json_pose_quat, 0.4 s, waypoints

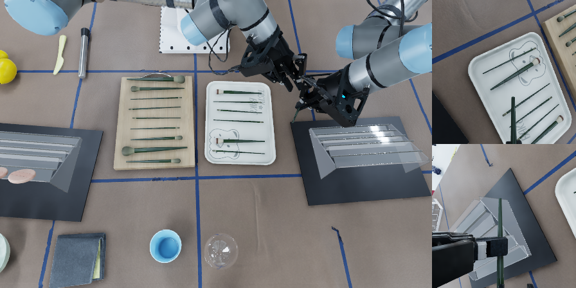R 411 261 197, 34 61 -72, -34 -64 -69, 27. L 469 270 192, -20 -38 -90, -45 -78 43, 7. Camera 847 -13 808, -40 8 -91, 6 100 6
{"right": {"position": [0.411, 0.261, 0.197], "rotation": [0.362, -0.899, 0.227, -0.095], "gripper": 0.027}, "left": {"position": [0.469, 0.270, 0.192], "rotation": [0.213, 0.943, -0.251, -0.049], "gripper": 0.007}}

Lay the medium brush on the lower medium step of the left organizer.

{"left": {"position": [0.468, 0.360, 0.102], "rotation": [0.070, 0.898, -0.426, 0.085], "gripper": 0.000}}
